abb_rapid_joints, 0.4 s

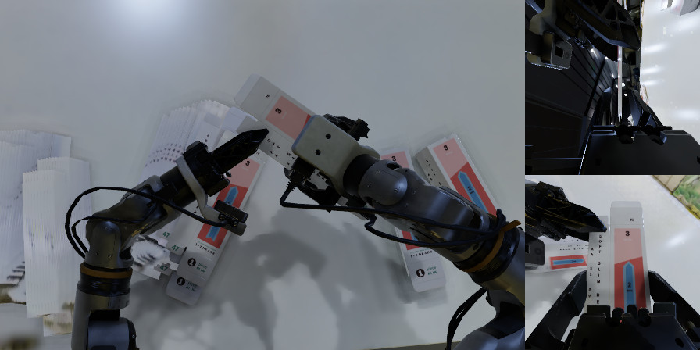R joints -70 -59 36 -19 80 66 -2, 334 -51 148, 54 49 -69, 78 -59 20, 74. L joints -34 28 -6 6 60 -49 -6, 346 10 160, 50 -86 14, 26 -1 -97, 22. Camera 102 13 916, 25 -1 -97, -3 -100 0
T_ROB_R: MoveAbsJ [-70.1,-58.9,35.7,-18.8,80.4,66.5,-2.1], vmax, fine, tool0;
T_ROB_R: g_MoveTo 73.8;
T_ROB_L: MoveAbsJ [-34.0,28.4,-5.6,6.4,59.9,-49.1,-5.7], vmax, fine, tool0;
T_ROB_L: g_MoveTo 21.5;

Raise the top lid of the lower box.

T_ROB_R: MoveAbsJ [-70.2,-58.9,35.7,-18.8,80.4,66.4,-2.2], vmax, fine, tool0;
T_ROB_R: g_MoveTo 63.9;
T_ROB_L: MoveAbsJ [-28.0,23.0,-2.5,-2.3,64.2,-36.5,-9.4], vmax, fine, tool0;
T_ROB_L: g_MoveTo 21.7;
